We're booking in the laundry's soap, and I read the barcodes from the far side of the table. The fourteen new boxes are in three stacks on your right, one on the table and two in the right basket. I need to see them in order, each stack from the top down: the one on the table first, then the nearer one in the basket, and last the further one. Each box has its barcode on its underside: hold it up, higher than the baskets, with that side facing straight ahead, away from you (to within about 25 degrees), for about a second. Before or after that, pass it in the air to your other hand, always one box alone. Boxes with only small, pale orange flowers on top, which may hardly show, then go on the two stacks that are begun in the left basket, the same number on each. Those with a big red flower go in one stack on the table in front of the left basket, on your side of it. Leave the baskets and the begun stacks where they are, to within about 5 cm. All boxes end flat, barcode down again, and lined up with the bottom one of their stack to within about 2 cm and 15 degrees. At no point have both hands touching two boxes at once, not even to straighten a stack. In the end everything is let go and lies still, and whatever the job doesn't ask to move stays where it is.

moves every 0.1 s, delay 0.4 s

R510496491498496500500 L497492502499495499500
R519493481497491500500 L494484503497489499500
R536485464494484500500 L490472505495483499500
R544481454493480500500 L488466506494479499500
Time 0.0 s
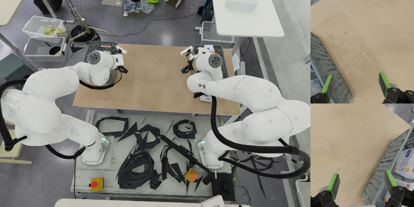C565 R553730427482582554581481556081e598631293 L439736428520586548581513442081e389630303

R550478449492478501500 L487464507494477498500
R550478450492477501500 L487465507494477498500
R551483450491477499500 L488466506494478498500
R553484451491477499500 L487465507494478499500
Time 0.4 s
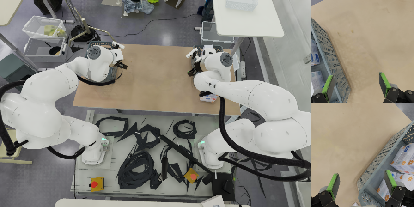C565 R563727417475585546570483569081e608634283 L436729430514587546590508458081e390631300

R548501455492479499500 L487466506494478499500
R543517459493481500500 L488466507494478498500
R525528477497489500500 L492475506495484498500
R510525491499496500500 L494482505497489499500
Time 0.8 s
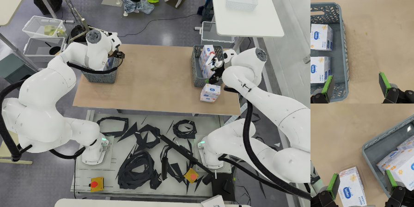C565 R583719396463589525543493590081e623647262 L431714433503591542599502490081e393631296

R500514500 L498494502499494500500
R500505501 L499498501
R502498502
hold
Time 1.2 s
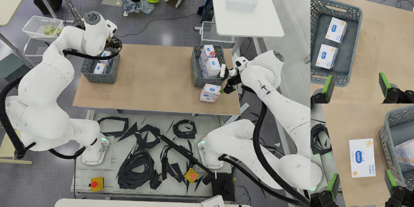C565 R597724383459591509523500597081e626652256 L427703435496594535599499515081e395631298

hold
hold
hold
R500509500
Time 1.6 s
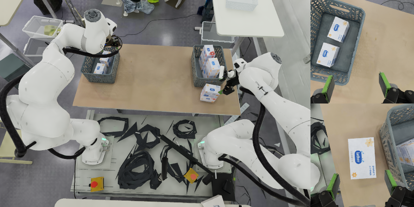C565 R597727383460591509522500598081e626652257 L427701435494594534598499520081e396631299

R500518501
R501525502
R502526502
R502522501
R501520501
R501510501
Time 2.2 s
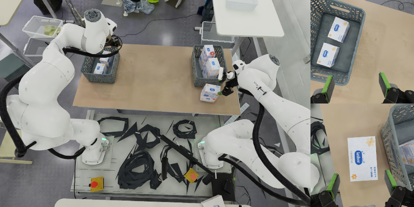C565 R597732383459591509522500598081e626651258 L426701436494594534598499520081e396631299

R501503501
hold
hold
hold
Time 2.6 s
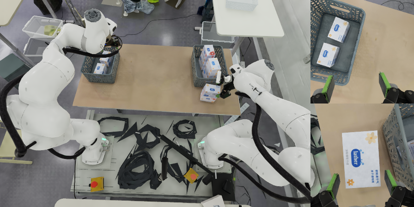C565 R598741383459591509522500598081e626649260 L426701436494594534598499520081e396631299

hold
R499500500500501500460 L504491496502499496500
R499499500500501500460 L507482493504497492500
R499499500500500500460 L509474488506496488500
R500499500500500500460 L509475486507495487500
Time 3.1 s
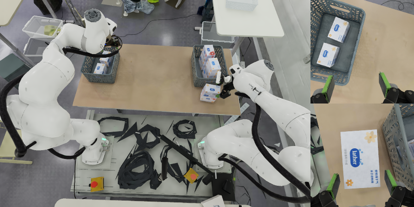C565 R598741383460591509522500598081e626649261 L426701436494594534598499520081e396631299

R498486500501500500460 L510476487507496487500
R496473501502500500460 L510476487506496488500
R483452503506501499460 L510475488506495487500
R472444505510501499460 L511475488507495487500
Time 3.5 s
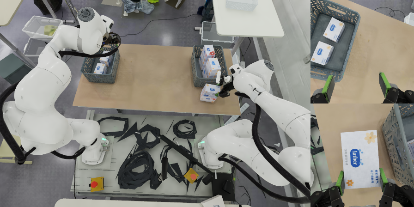C565 R598740383459591509522500597058e626649260 L429693433503592540596486525081e395632292

R456444508515501498490 L510476488507496487500
R450449510517500497490 L510475487507496487500
R445452512518501497490 L509475488507496487500
R445453512518501497490 L510475487507495488500
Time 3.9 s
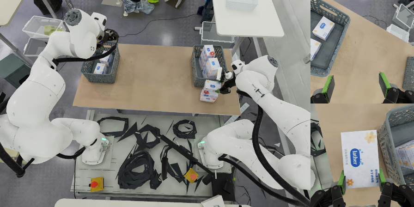C565 R594727385461591516523493597055e627653255 L434682429516586549589467530081e392635282

R447452512519500498490 L510476487506495488500
R447452512519501498490 L510475488506496487500
R446452512519501498490 L510475489507496487500
R446453513519501497490 L510475488507496487500
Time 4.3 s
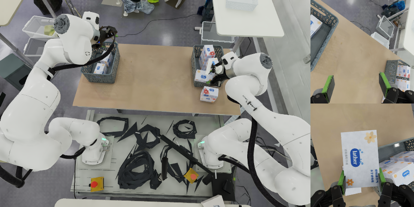C565 R576708389464587535522471593055e628660249 L437672425526578557581450531081e389638274

R446452515519501497490 L510475487507495488500
R447452514519501497490 L510475488507495487500
R448452515519501497490 L509475489507495487500
R448452515519501497490 L509475488506496488500
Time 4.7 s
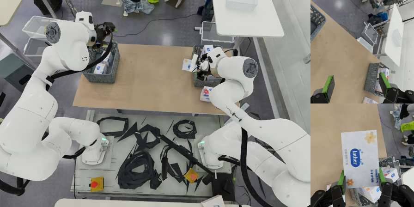C565 R551685394468573561520443579055e625657250 L442660420535565567566432531081e387643266

R447451515519502497490 L510475487506496488500
R447451514519502497490 L510474488507495487500
R447451514519502497490 L509475489507495487500
R447451515519501497490 L509476489507495488500
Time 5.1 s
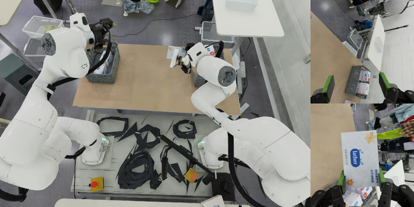C565 R529665399470554579517422560055e612650252 L446649416540551576551418528081e386648260

R449453515518501497490 L509475489507495488500
R451455514517501498490 L510475489507495488500
R464467510513501499490 L516479492506495489500
R475477507509500499490 L521481496505496489500
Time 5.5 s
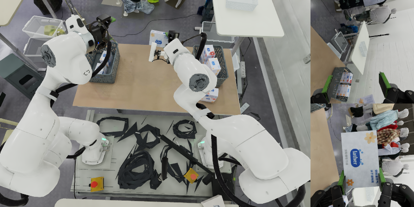C565 R507645404473532591513408536055e591647254 L450637411543536583533408523081e386652255

R491490503504500500490 L526488502504497492500
R497496501 L528493506503498495500
R501500502 L528499509
L528501509
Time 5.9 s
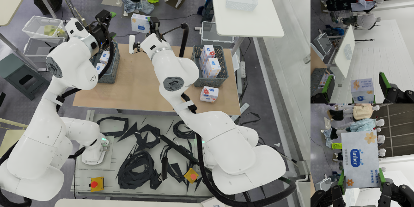C565 R490629408475513596510402516055e572648258 L456627407542521588516403516081e390654253

L524502509
L521501508
L510500504
L502499501
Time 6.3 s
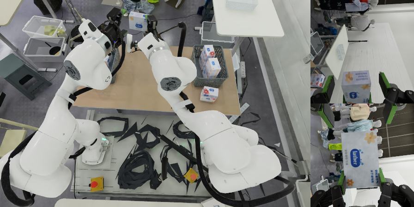C565 R488627409475511596510401514055e569648258 L467625409541516590510401513081e396652255

L497499499
L498499498
L498499498
L498500499
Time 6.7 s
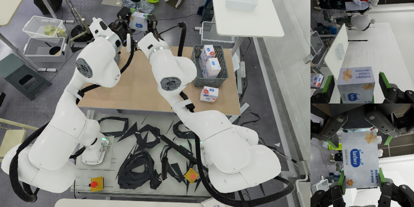C565 R488627409475511596510401514055e569648259 L475626412541516590510401513081e402649259

hold
hold
hold
hold
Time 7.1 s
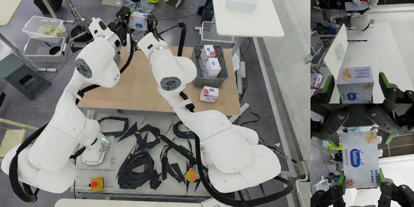C565 R488627409475511596510401513055e569648259 L475626412541516590509401513081e402649259

L500499499500500500460
L500499498500500500460
L500500499500500500460
L500501499499500500460
L499500500500500500460
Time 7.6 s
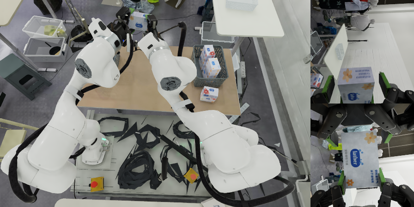C565 R488627409475511596510401513055e569648259 L475626412541516590509401513080e402649259

R499501498 L499500500500500500460
L500500500500500500460
L500500500500500500460
hold
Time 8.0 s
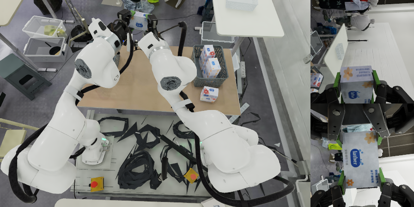C565 R488627409475510596510401513055e569648259 L475626411541516590509401513055e401650258

R500500499500500499527
R500500498500500499527
R510500492500500500527 L486499503
R522501487500500500520 L473498505
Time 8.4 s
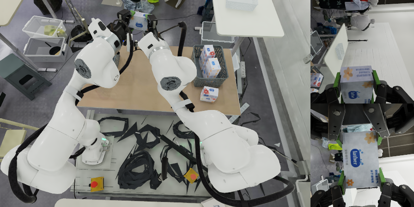C565 R488627409475510596510401513055e569648259 L475626411541516590509401513055e401650258

R542507480497500500512 L456511513496505505490
R550515475494500501500 L452525518493510509490
R555531479488500502500 L456543527489516514490
R552542485484500502500 L467551530488519517490
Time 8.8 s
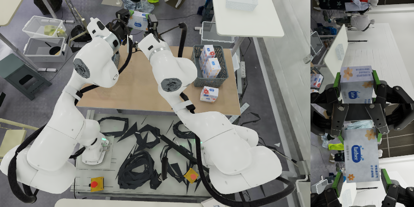C565 R490627407474510596510401513074e572649257 L471626412540516590509401513055e399649259

R549549493481500502500 L474556530486520518490
R548548494481499502500 L471553532487519518490
R548549493481499502500 L472554531486520519490
R548549492481499503500 L472554532486520519490
